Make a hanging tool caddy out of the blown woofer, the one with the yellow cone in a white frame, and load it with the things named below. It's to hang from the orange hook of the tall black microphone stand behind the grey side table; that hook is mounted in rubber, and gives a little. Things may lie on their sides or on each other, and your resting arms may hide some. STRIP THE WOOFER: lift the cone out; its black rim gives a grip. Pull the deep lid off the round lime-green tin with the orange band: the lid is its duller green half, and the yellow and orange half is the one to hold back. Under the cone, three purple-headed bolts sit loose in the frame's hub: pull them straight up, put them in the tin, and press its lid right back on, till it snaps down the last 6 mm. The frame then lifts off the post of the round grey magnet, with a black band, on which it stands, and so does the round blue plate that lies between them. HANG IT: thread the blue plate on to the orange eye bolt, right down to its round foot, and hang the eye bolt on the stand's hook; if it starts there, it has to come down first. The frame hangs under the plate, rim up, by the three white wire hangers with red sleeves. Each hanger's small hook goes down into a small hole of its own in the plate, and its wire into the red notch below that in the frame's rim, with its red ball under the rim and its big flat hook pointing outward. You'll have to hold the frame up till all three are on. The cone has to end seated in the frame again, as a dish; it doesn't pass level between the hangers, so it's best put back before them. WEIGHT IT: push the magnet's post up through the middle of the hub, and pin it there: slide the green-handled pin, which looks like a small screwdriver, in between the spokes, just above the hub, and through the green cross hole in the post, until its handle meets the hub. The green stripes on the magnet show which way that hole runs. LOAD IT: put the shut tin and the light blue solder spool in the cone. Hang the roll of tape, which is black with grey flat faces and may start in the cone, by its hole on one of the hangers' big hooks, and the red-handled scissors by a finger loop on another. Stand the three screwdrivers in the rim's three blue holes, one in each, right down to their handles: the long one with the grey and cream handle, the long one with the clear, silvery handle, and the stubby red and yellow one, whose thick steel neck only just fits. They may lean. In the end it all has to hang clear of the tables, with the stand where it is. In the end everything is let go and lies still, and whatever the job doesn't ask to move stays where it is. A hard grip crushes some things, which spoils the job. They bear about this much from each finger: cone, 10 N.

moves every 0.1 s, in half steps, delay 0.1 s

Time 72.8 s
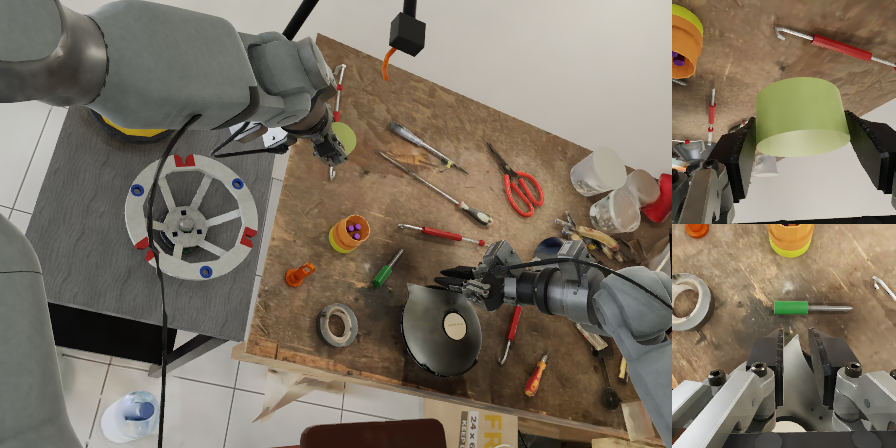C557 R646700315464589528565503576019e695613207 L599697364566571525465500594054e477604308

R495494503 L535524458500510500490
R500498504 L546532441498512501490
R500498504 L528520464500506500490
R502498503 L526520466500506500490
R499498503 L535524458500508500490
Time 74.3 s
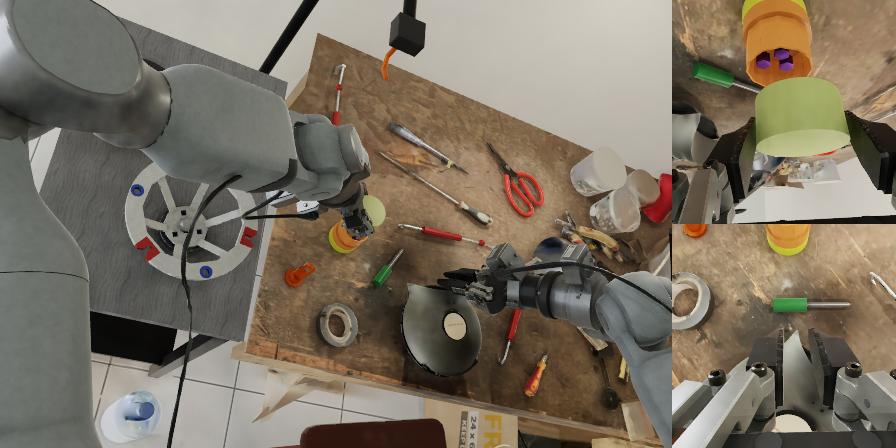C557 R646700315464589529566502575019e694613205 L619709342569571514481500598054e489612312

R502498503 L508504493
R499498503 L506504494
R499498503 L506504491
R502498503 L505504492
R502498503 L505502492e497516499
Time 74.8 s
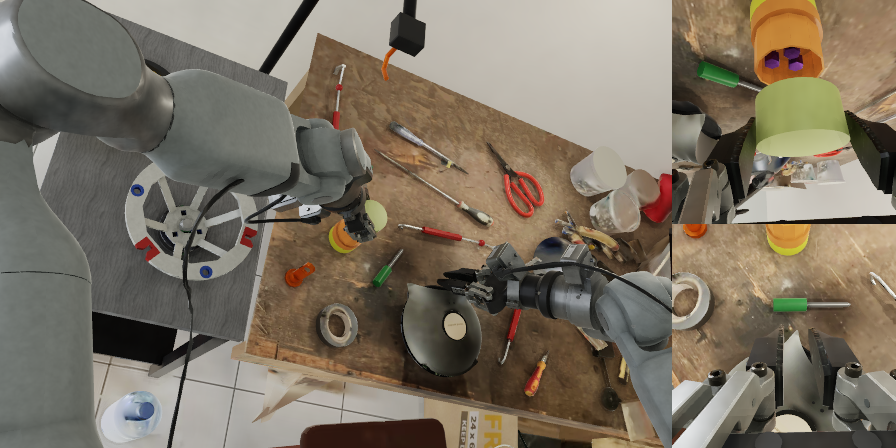C557 R646700315464589529566502575019e694613205 L620710340569571513482500598054e490614312

R499498503 L502502496e495514499
R499498503
R501498502
R502498503
R500498504
R499498503
hold
R502498503
R502498503
R499498503
R499498503
R502498503
R502498503 L498514501
R499498503 L498530501500502500490
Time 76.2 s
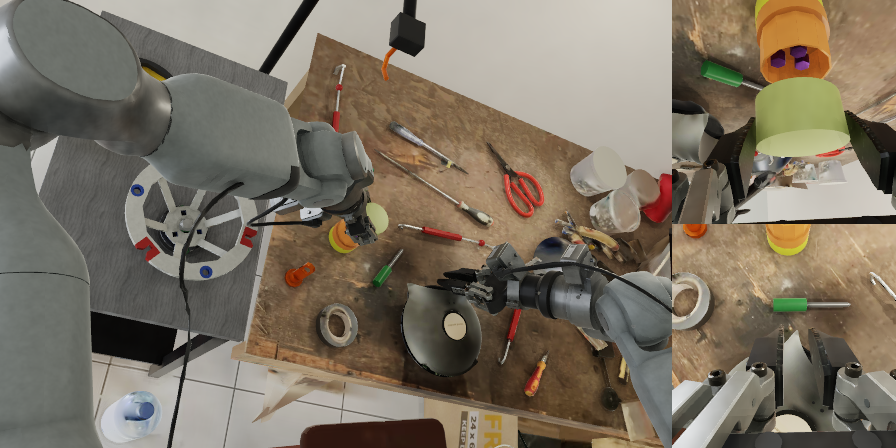C557 R646700315464589529566502575019e694613205 L621710340569571512482501598054e490616312

R499498503 L497536499
R501498502 L498534497
R502498503 L501528497
R500498504 L501526497e501528497
R499498503 L501526497e498528497
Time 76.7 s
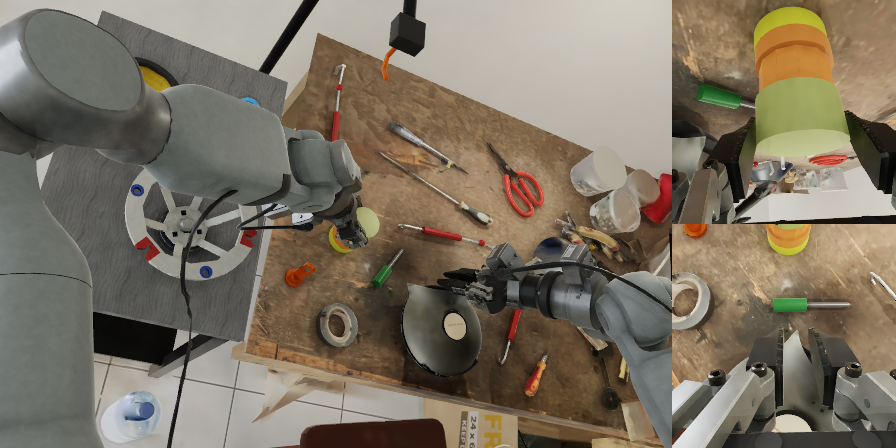C557 R646700315464589529566502575019e694613205 L620718340569571512483500598054e491620312

L501524497
R502498503 L501520497
R502498503 L502520499
R499498503 L501520497
R499498503 L499522498
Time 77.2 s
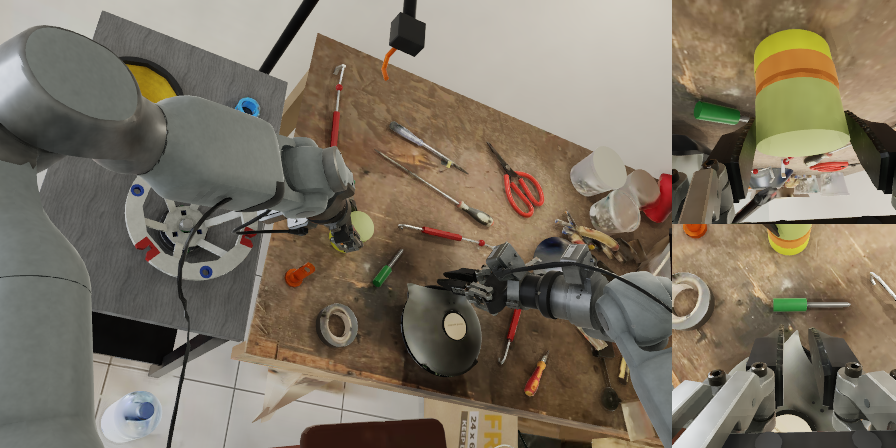C557 R646700315464589529566502575019e694613205 L621722340570570512482500598054e491625311

R502498503 L497528495e500526496
R502498503 L494534494e499530494
R499498503 L493526492
R499498503 L490524492
R501498502 L489524490
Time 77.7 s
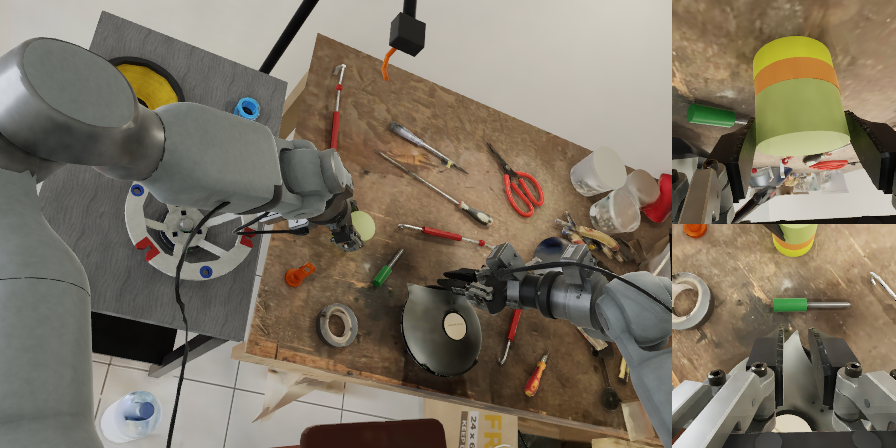C557 R646700315464589529566502575019e694613205 L622723341571569513483500598055e491628311

R502498503 L488512491
R500498504 L488500491
R499498503 L489502493
L494502494
R502498503 L496502498
R502498503 L498504497
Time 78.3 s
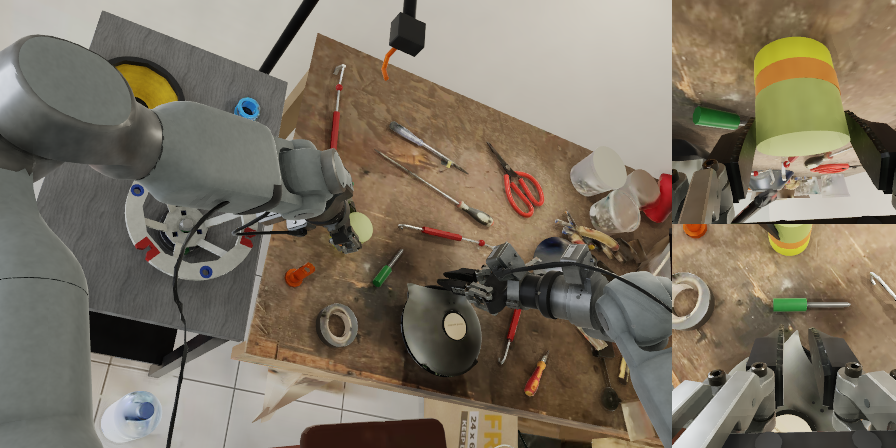C557 R646700315464589529566502575019e694613205 L621723340570571512482500598055e491627311

R499498503 L496504498
R499498503 L497502499
R501498502
R502498503 L498504497
R500498504 L498504497
R499498503 L497502499
hold
R502498503 L498502497
R502498503 L498502497
R499498503 L497504499501500502520
R499498503 L497504499500500500520
R502498503 L499502498500500500518
R502498503 L499500498500500500506
R499498503
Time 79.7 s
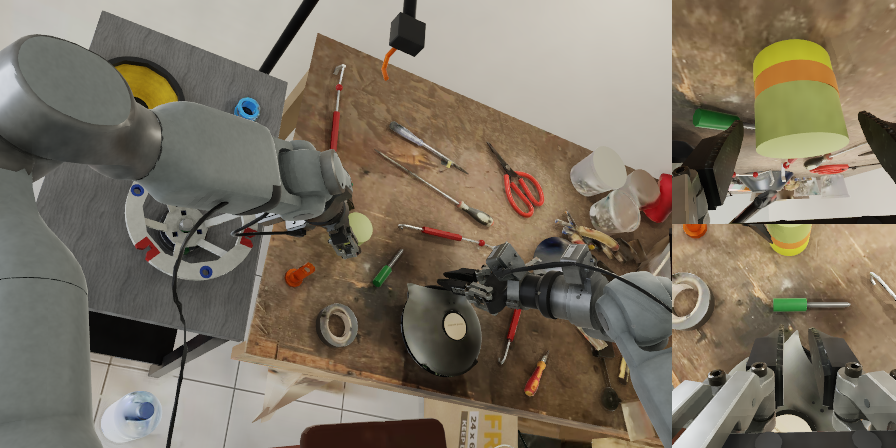C557 R646700315464589529566502575019e694613205 L620724340570571512482500598073e490627311

R499498503
R499498503
R502498503 L495484499
R502498503 L489468497
L488454500
L491452501
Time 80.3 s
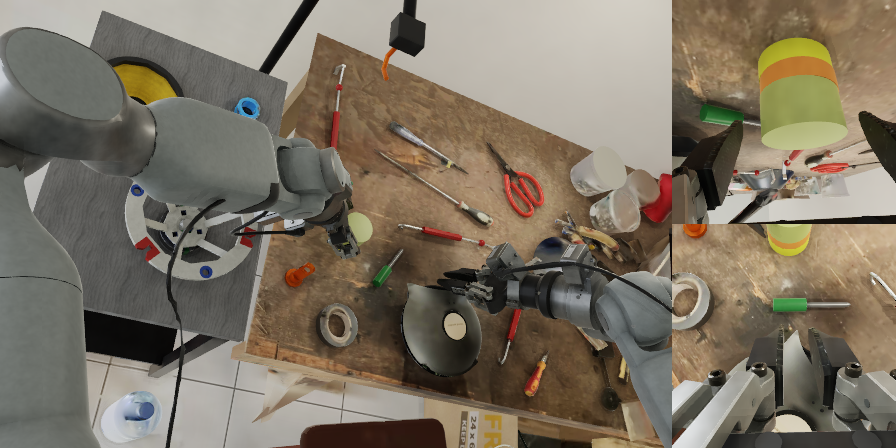C557 R646700315464589529566502575019e694613205 L618720339569571512482500598073e489625311

L496470500
L500486500
hold
hold
hold
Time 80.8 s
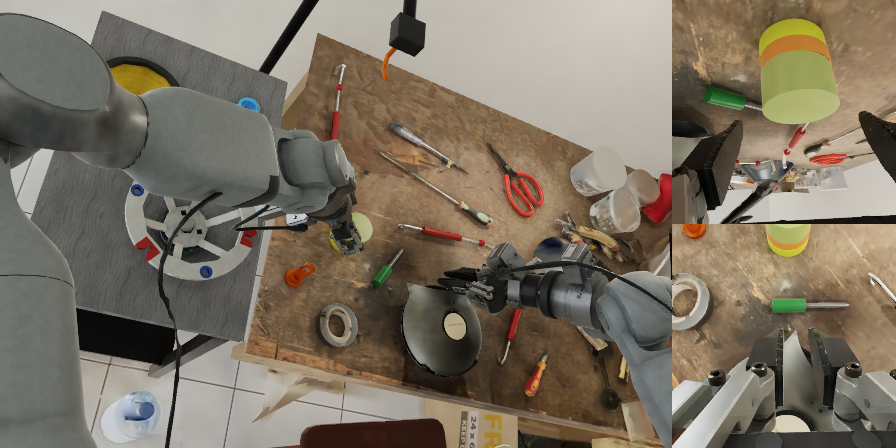C557 R646699315464589529566502575019e695613205 L618716339569571512482500598073e486622311

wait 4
L491492505488488500469
L482484509479476501469
L477480512477472500478
L480482505476472498494
L478484506476472498500
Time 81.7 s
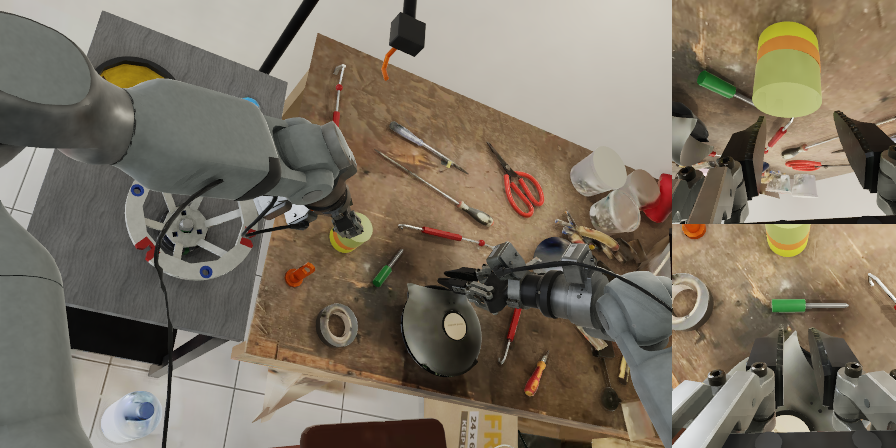C557 R646699315464589529566502575019e695613205 L613713341567573514466514593044e482622310

L478484506475472497500
L476484507475472497500e484486496
L476486507476472498500e485480498
L474486511477474500500
L474484511476472498500
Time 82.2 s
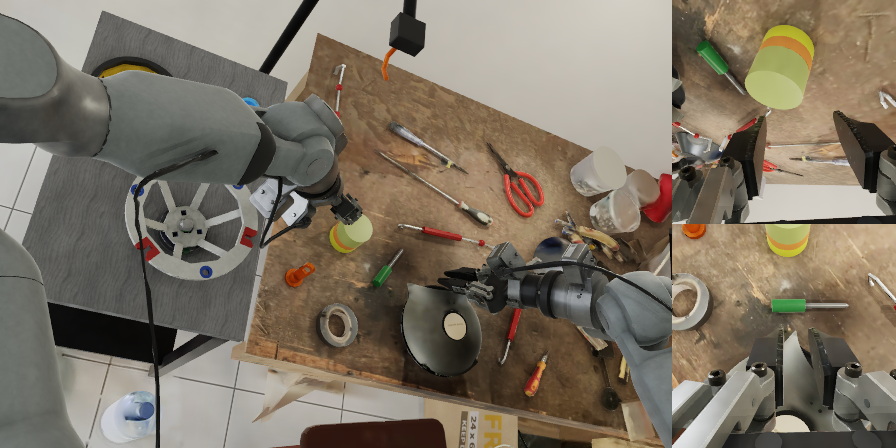C557 R646699315464589529566502575019e695613205 L607709343564575513444535575043e477621308

L474482511477472497500
L475484508477472497500e482482494
L474486507476472498500e486478497
L471486510477472500500
L471484513476472498500
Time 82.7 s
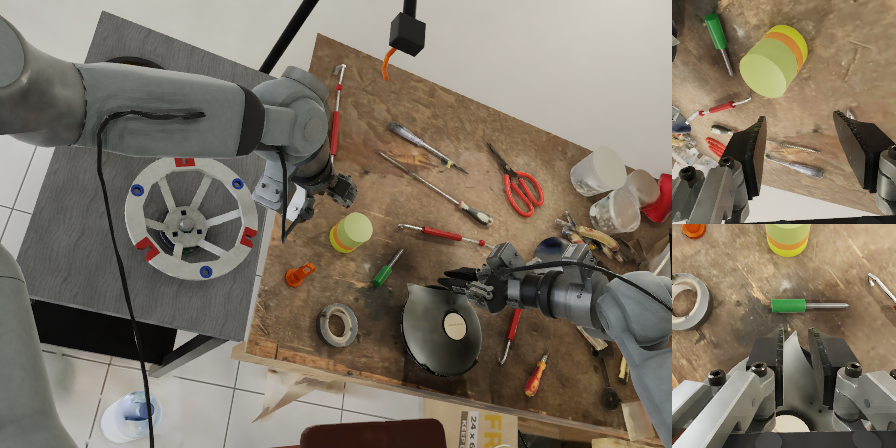C557 R646699315464589529566502575019e695613205 L600705345562577512428550548043e472619307

L474482511476472498500
L473482514477472500500
L472482512477472500500
L472482515477472500500
L471482513477472500500
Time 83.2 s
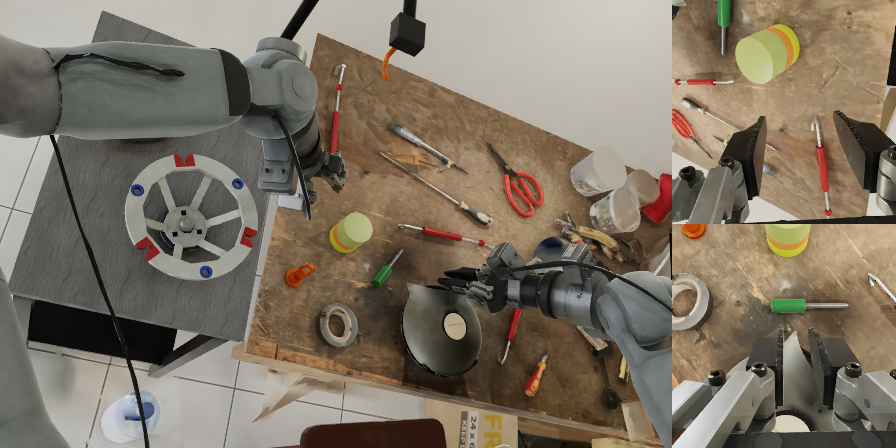C557 R646699315464589529566502575019e695613205 L592701346559580509420558515043e468617305

L471482513477472500500
L469482514475472501500
L469484514475472501500
L469484514477472500500
L468486513474472499500
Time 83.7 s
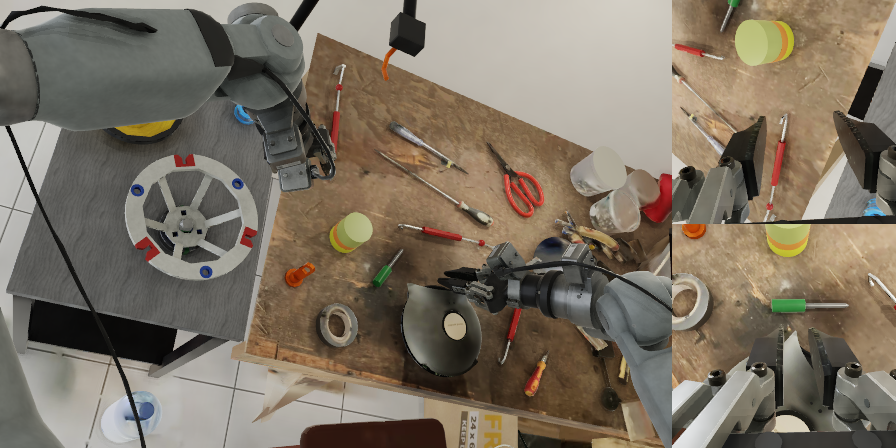C557 R646699315464589529566502575019e695613205 L585697347557582504420557481043e464616303

L467488511474472499500
L463492513475472501500e487490494
L464494510473472502500e487490494
L461500510473474502500
L459504509475474501500
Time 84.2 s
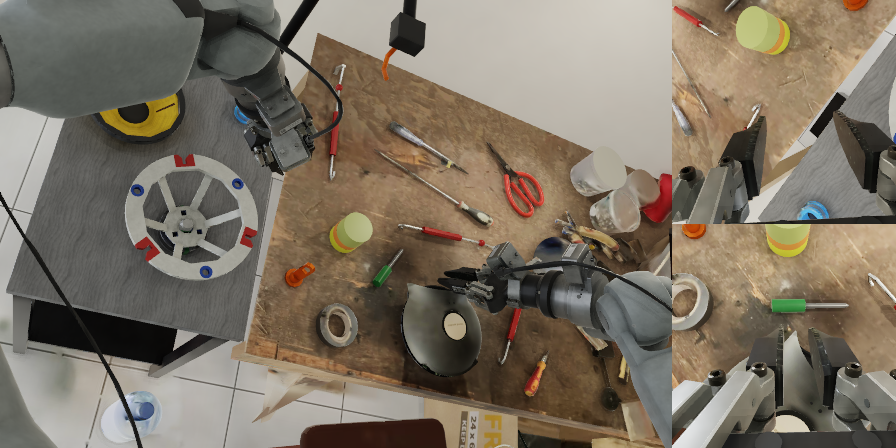C557 R646699315464589529566502575019e695613205 L576695348556583498429547448043e460615302

L459506509472472501500
L459510506472472501500
L458516507472474501500
L454518505472474501500
L453522508472472501500
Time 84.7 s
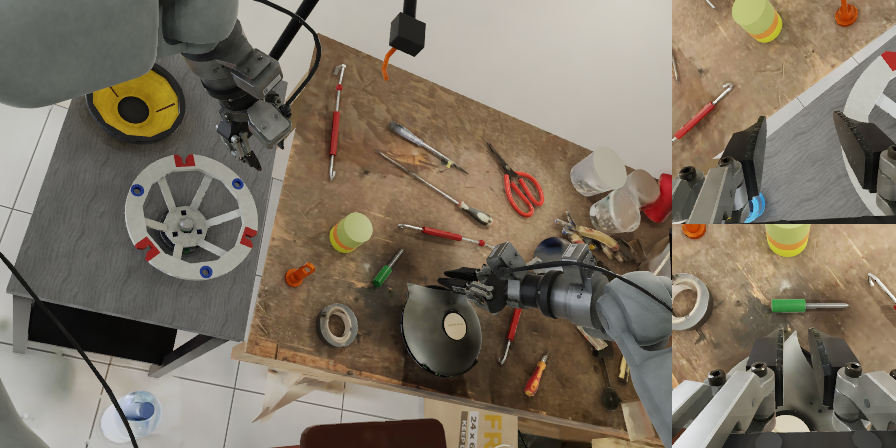C557 R646699315464589529566502575019e695613205 L566696349558581490444530423043e456616299

L452524506472472501500
L455526504475474501500
L461524505479478501500
L469520503481484500500
L480514503489492502500
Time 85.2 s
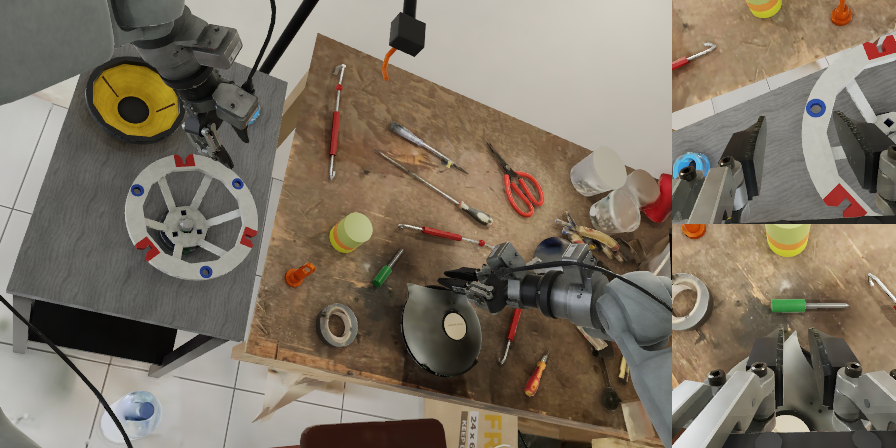C557 R646699315464589529566502575019e695613205 L556700350560578485462512408043e452619296

L484512505494492501500
L487510501491490501500
L482512501490490499500
L484512500493492500500
L484512500491492501500
